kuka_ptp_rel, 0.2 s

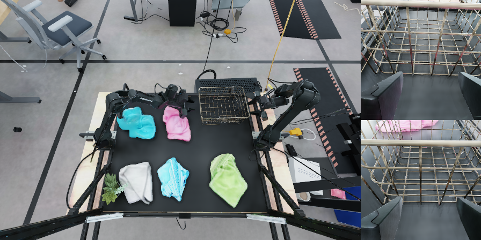R joints -114 110 52 -75 -53 -139, 214 -406 75, -4 90 -43, 100 3 -2, 56. L joints 33 128 73 28 29 12, 237 -62 70, 2 -91 -40, -100 -4 4, 56. Camera -247 14 910, 42 0 -91, 0 -100 0

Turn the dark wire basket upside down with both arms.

R: PTP_REL {A1 0.90, A2 0.16, A3 -0.23, A4 1.26, A5 -0.64, A6 1.00}
R: GRIP(55.1)
L: PTP_REL {A1 -0.18, A2 1.00, A3 1.28, A4 0.27, A5 -0.37, A6 0.33}
L: GRIP(55.1)
